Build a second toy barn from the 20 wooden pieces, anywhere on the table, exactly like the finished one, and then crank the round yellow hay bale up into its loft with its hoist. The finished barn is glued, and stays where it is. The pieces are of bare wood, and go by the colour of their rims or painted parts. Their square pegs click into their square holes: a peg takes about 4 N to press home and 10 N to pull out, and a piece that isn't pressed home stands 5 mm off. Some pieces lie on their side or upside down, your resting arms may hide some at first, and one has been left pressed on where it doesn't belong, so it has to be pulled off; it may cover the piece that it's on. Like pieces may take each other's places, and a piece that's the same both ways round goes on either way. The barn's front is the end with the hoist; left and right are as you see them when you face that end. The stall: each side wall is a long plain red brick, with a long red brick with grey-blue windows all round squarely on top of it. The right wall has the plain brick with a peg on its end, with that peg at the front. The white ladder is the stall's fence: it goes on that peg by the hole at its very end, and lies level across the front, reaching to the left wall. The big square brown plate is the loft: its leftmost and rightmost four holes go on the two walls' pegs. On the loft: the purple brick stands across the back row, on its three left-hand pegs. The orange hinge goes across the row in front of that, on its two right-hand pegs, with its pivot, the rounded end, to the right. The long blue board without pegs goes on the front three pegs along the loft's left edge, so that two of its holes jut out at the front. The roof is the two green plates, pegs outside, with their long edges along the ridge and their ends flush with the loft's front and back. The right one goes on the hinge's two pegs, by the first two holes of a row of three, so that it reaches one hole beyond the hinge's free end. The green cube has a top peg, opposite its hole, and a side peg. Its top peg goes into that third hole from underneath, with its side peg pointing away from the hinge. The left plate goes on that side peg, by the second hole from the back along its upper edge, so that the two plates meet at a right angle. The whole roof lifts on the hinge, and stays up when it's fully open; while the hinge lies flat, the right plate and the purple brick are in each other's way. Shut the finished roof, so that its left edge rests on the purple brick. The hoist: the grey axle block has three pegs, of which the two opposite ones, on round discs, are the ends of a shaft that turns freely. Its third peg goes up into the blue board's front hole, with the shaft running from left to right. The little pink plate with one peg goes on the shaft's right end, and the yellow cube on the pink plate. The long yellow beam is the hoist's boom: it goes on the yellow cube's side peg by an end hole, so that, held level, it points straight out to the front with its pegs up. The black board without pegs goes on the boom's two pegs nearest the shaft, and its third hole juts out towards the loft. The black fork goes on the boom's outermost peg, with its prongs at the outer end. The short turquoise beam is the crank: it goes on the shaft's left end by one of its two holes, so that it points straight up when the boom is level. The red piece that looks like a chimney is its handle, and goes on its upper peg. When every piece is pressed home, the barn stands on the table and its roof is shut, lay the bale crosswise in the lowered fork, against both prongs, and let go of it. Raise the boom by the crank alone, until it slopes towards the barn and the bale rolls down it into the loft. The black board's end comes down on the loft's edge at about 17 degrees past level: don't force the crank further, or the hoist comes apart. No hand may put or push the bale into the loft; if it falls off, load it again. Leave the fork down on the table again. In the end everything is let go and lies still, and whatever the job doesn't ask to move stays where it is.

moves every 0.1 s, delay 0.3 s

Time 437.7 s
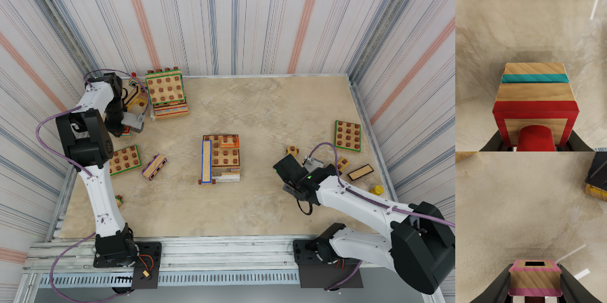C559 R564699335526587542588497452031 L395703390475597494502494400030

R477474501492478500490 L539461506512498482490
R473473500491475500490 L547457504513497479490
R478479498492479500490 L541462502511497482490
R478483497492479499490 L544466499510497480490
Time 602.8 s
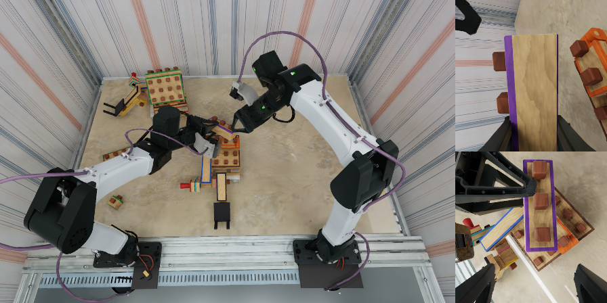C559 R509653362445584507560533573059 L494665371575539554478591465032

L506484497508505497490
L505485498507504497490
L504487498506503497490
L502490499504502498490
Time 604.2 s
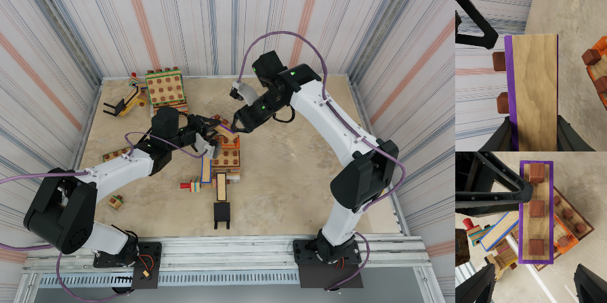C559 R509653362445584507560533573059 L496661370579532553479594473032

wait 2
R496505501
R492509503500501502500
R492509503
R490508507502501502500
R489504509503501503500
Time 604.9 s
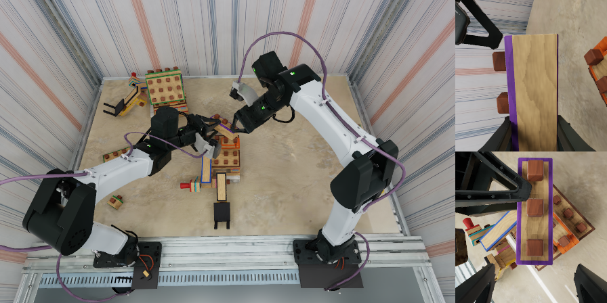C559 R509654361446584505560534573059 L496661370579532553479594474032

R488505509504501503500
R491505509503502502500
R492504509503502502500
R492503510503502502500
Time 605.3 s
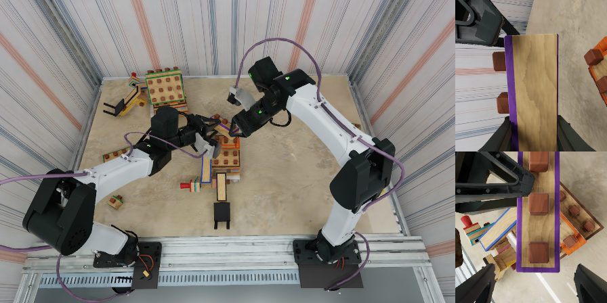C559 R507657361446584504560535572059 L496661370579532553479594473032

R493504510503501502500
R493505509503501501500
R493507508
R494506508
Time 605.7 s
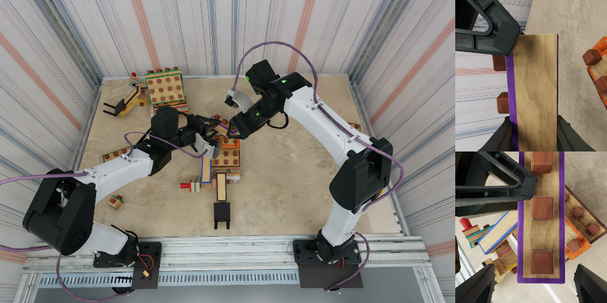C559 R506659360446584504560535572059 L496661370578533553479594473032

R495504509
R496501510503502501500
R496500510503502501500
R497501510502502501500
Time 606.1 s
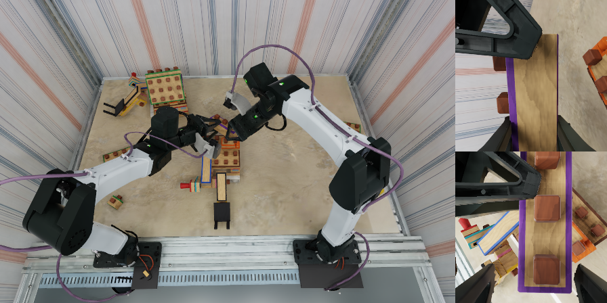C559 R505661360446584503559535572059 L496661370579532553479594473032

R497501510502501501500
R497501509502501501460
R498502508502501500460
R499502506501501500460
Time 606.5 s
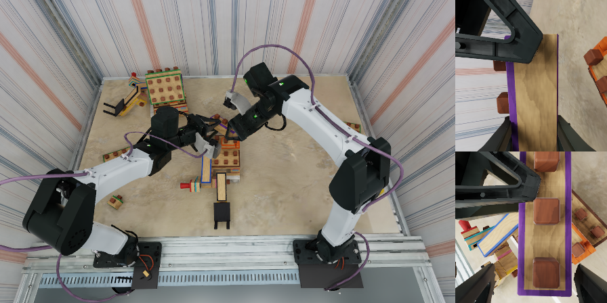C559 R505660360445583504559535572059 L496661370579532553479594473032

R496500503500500501470
R496500503500500501469
R496500503500500501469
R497500503
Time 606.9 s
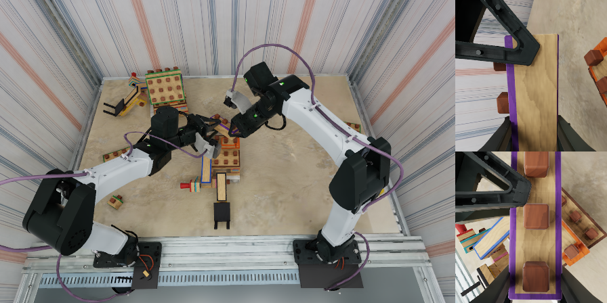C559 R505661361446584506560534572031 L496661370579532553479594473031

R497499503
R498498502 L501498500
R498498502 L502498500
R499498502 L502498500
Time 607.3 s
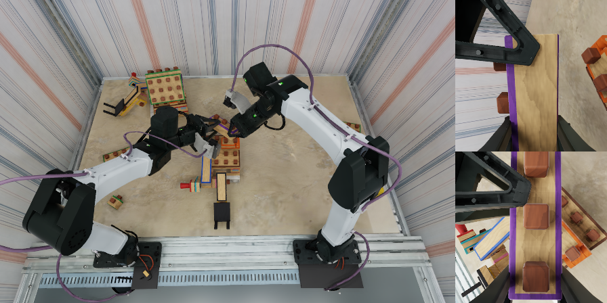C559 R505661362446584505560535572031 L495661370578533553479594472031

R499498502 L502498500
R499498501 L502498499
R499498501 L502498499
R499498501 L502498499
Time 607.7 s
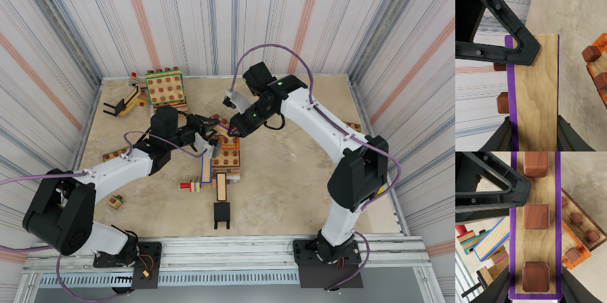C559 R505661362446584505560535572031 L495661370578533553479594472031

R499498501 L502498499
R499498501 L502498499
L502498499
L502499499
L502499499
L502499499
L501500500
L500501500500500500490
L500501500500500500514
L500501500500500500513
L500501500500500500512
R501501497
R501501497 L499503499
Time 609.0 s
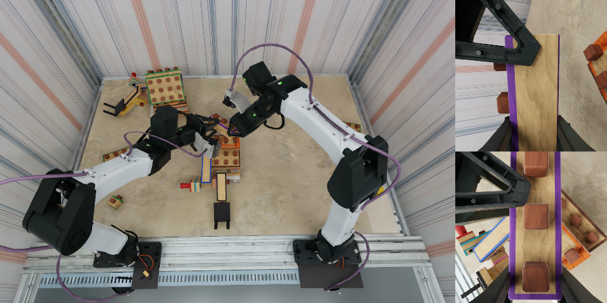C559 R504661363445584507561534571031 L495661370577533554479594473043

R501501496 L499503499
R501501496 L492502493498501501500
R501501496 L485500487497501501500
R501501496 L480499485496501501500
R502501496 L476502485494499501500
R504502497 L473510492490496501500
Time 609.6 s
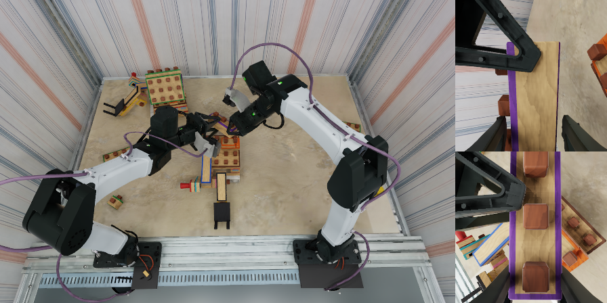C559 R504661363445583507562534571031 L495659370578531554480595474043

R507503498 L471514497486493501500
R507504499 L465518502481490499500
R507504498499501498490 L460522505475487499500
R506504497 L456524506472485498526
